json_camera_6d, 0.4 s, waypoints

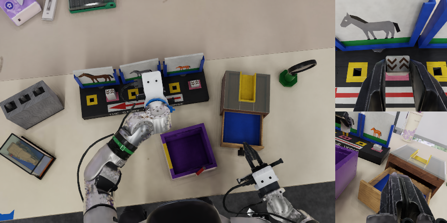R 204 89 871, -41 -85 32, 87 -47 -13, 0. L -41 -71 941, -12 -54 83, 99 -15 4, 25. Camera 958, 0 -28 -96
{"right": {"position": [0.204, 0.089, 0.871], "rotation": [-0.264, -0.225, -0.938, 0.874, -0.468, -0.134], "gripper": 0.000}, "left": {"position": [-0.041, -0.071, 0.941], "rotation": [-0.103, -0.828, -0.552, 0.988, -0.151, 0.043], "gripper": 0.025}}

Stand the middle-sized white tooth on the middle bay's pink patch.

{"right": {"position": [0.222, 0.115, 0.891], "rotation": [-0.116, -0.454, -0.884, 0.969, -0.245, -0.001], "gripper": 0.000}, "left": {"position": [-0.041, -0.071, 0.942], "rotation": [-0.101, -0.827, -0.553, 0.987, -0.152, 0.046], "gripper": 0.000}}
